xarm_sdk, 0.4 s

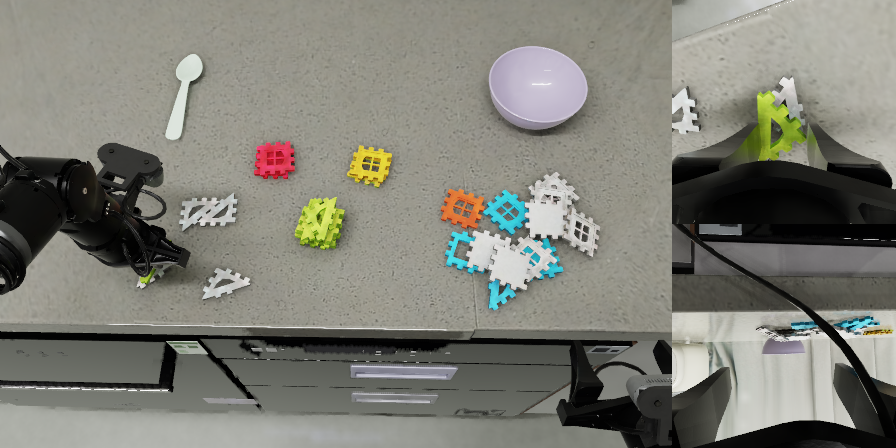R 169 -296 66, 92 10 -38, -9 100 3, 85. L 297 266 39, 15 -11 -98, 30 95 -6, 35. Camera 4 -5 715, 45 4 -89, 2 -100 -3
right.set_servo_cartesian([169.4, -295.7, 66.0, 175.4, 67.7, -178.9])
right.set_gripper_position(850)
left.set_servo_cartesian([297.1, 265.6, 38.9, -176.6, 10.2, 162.9])
left.set_gripper_position(347)

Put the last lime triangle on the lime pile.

right.set_servo_cartesian([169.5, -295.8, 66.0, 175.6, 67.7, -178.8])
left.set_servo_cartesian([296.7, 265.6, 45.2, -176.8, 10.5, 163.0])
left.set_gripper_position(0)
